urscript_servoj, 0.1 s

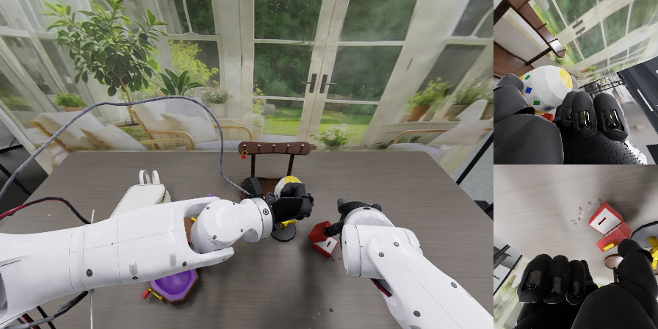R joints -84 -60 65 -105 -85 37 54, 470 -260 106, 13 16 -98, -77 64 0, 72, tips -46 -106 209, -31 -196 207, -10 -118 108, 4 -115 107, 15 -113 96. L joints 34 -67 0 -84 140 -1 -1, 527 -113 198, 93 -5 -36, -5 -100 1, 69, tips -43 111 201, -25 194 196, -8 128 111, 4 125 96, 20 119 86. Camera 167 -8 616, 73 1 -68, 2 -100 0
servoj([-1.4734, -1.0530, 1.1347, -1.8401, -1.4757, 0.6452, 0.9432]) # right
rq_move(67) # right
set_thumb([-0.046, -0.106, 0.209]) # right
set_index([-0.031, -0.196, 0.207]) # right
set_middle([-0.010, -0.118, 0.108]) # right
set_ring([0.004, -0.115, 0.107]) # right
set_little([0.015, -0.113, 0.096]) # right
servoj([0.5894, -1.1658, 0.0056, -1.4679, 2.4517, -0.0233, -0.0093]) # left
rq_move(65) # left
set_thumb([-0.043, 0.111, 0.201]) # left
set_index([-0.025, 0.194, 0.196]) # left
set_middle([-0.008, 0.128, 0.111]) # left
set_ring([0.004, 0.125, 0.096]) # left
set_little([0.020, 0.119, 0.086]) # left

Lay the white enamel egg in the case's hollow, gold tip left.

rq_move(65) # right
set_thumb([-0.046, -0.105, 0.209]) # right
servoj([0.5996, -1.1841, -0.0690, -1.5493, 2.3295, -0.1694, -0.1202]) # left
rq_move(181) # left
